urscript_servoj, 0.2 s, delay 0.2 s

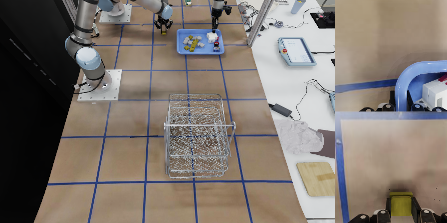R joints 130 -57 98 -131 -93 -50, 396 122 21, 1 -5 -100, 100 1 1, 30. L joints -94 -142 -64 -63 75 -3, 775 122 20, -1 -26 -96, -2 -96 26, 16. Camera 430 -1127 988, 0 49 -87, 100 0 -1
servoj([2.2771, -0.9900, 1.7170, -2.2902, -1.6184, -0.8763]) # right
rq_move(167) # right
servoj([-1.6418, -2.4779, -1.1251, -1.0931, 1.3106, -0.0472]) # left
rq_move(208) # left

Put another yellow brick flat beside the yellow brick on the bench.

servoj([2.2758, -1.0029, 1.7152, -2.2754, -1.6165, -0.8794]) # right
rq_move(132) # right
rq_move(254) # left
